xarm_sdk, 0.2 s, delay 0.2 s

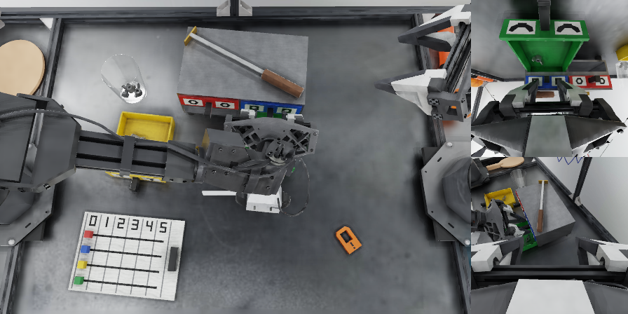R 141 -220 265, 40 68 -62, 87 -50 1, 76. L 134 -59 91, 71 -7 -70, 10 100 -1, 46. Camera -127 -1 688, 29 1 -96, 0 -100 -1
right.set_servo_cartesian([140.6, -220.4, 264.9, 179.1, -52.0, 60.9])
right.set_gripper_position(798)
left.set_servo_cartesian([133.5, -58.7, 91.0, -179.4, 45.4, 174.9])
left.set_gripper_position(480)

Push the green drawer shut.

right.set_servo_cartesian([140.6, -220.5, 264.6, 179.2, -51.9, 60.7])
left.set_servo_cartesian([124.7, -59.4, 91.0, -179.1, 45.4, 174.4])
left.set_gripper_position(485)
